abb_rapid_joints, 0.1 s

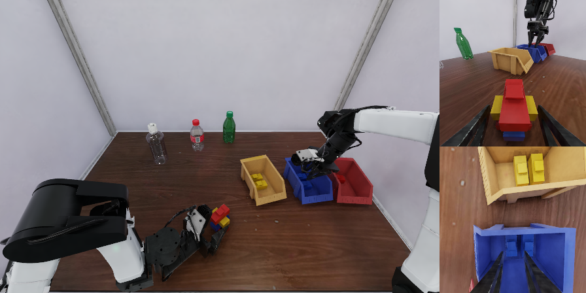R joints 6 111 86 -62 -20 -93, 367 -307 81, 2 34 -94, 99 14 7, 32. L joints -71 125 30 86 -24 -4, 208 13 50, 68 -72 -14, -72 -69 0, 71. Camera -80 6 575, 77 0 -63, 0 -100 0
T_ROB_R: MoveAbsJ [5.8,111.3,86.0,-62.0,-20.2,-92.6], vmax, fine, tool0;
T_ROB_R: g_MoveTo 31.7;
T_ROB_L: MoveAbsJ [-71.1,124.8,30.2,85.9,-24.3,-3.9], vmax, fine, tool0;
T_ROB_L: g_MoveTo 71.2;

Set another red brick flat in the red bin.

T_ROB_R: MoveAbsJ [8.0,106.5,90.3,-70.0,-20.9,-92.1], vmax, fine, tool0;
T_ROB_R: g_MoveTo 30.8;
T_ROB_L: g_MoveTo 71.8;
